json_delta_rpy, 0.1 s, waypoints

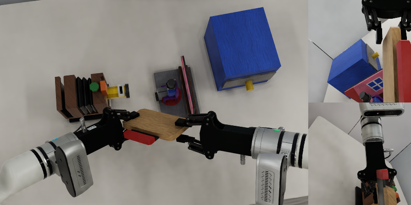R 295 -54 196, 36 83 -42, 77 -1 64, 29. L 345 42 140, 37 -82 -44, -76 0 -65, 11. Camera 168 24 921, 26 -4 -97, -14 -99 0

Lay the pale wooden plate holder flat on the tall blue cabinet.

{"right": {"position": {"x": 3.6, "y": 8.4, "z": -2.6}, "rotation": {"roll": 0.2, "pitch": -0.3, "yaw": 0.0}}, "left": {"position": {"x": -0.2, "y": 0.3, "z": -0.6}, "grip": 0.00}}
